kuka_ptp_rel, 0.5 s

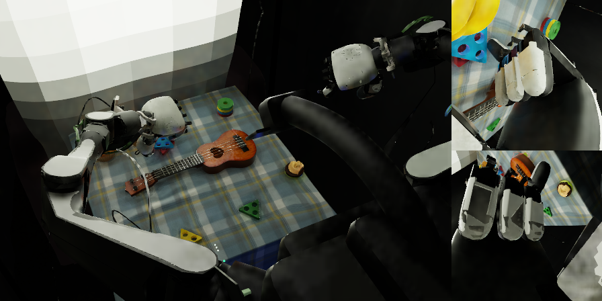R joints -27 -27 75 -90 62 -16, 414 -367 153, 1 0 -100, -45 -90 -1, 57, tips 40 116 72, 44 37 85, 26 79 3, 39 82 -12, 57 74 -22. L joints 25 -89 113 86 -48 15, 567 55 21, 6 -5 -100, 24 -97 7, 46, tips 22 -108 82, 23 -40 88, 19 -76 14, 35 -75 4, 52 -75 -7. Camera -245 248 857, 62 -29 -73, -42 -91 0

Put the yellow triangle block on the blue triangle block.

R: GRIP(60.6)
L: PTP_REL {A1 -3.42, A2 7.35, A3 -13.38, A4 5.71, A5 7.39, A6 -5.58}
L: GRIP(59.9)
L: SET_thumb({thumb_x -0.5, thumb_y -2.3, thumb_z 0.4})
L: SET_index({index_x -0.2, index_y 1.5, index_z 0.4})
